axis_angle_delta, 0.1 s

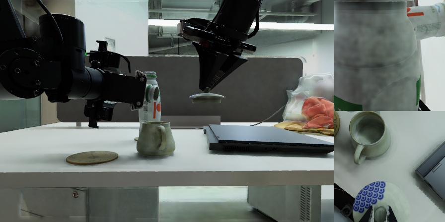R 334 -72 145, 39 31 -86, 63 -78 0, 13. L 437 128 146, 99 -17 1, 4 15 -99, 66. Camera -53 -13 108, 100 4 -3, 4 -100 0

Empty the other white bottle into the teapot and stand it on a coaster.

right position: 0.0 0.0 0.0; gripper: 0.0
left position: 0.0 -0.2 0.5; rotation: -0.96 0.26 0.00 20.3; gripper: 2.5
